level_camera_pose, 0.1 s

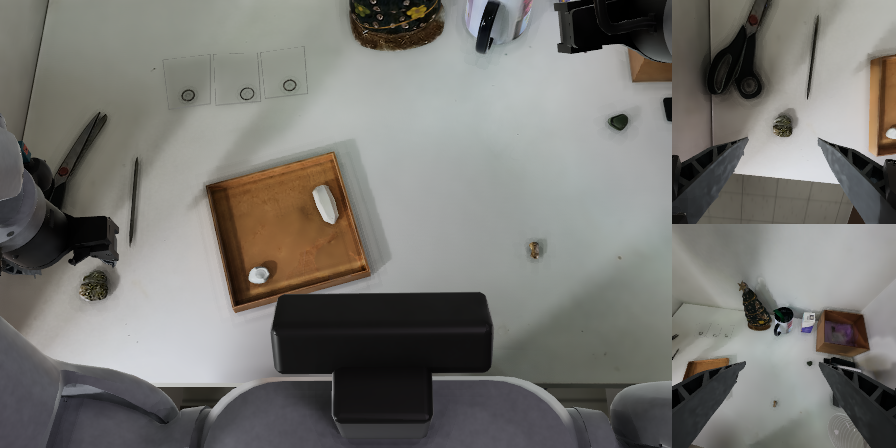R 193 530 395, -10 79 61, 99 1 15, 82. L -345 785 275, 0 100 0, 100 0 9, 83. Camera 856, -7 92 38, 100 7 0
R548632349490579561599501515082 L414696319500600500600500509083

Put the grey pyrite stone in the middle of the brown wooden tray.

L413697319500600499600500509075
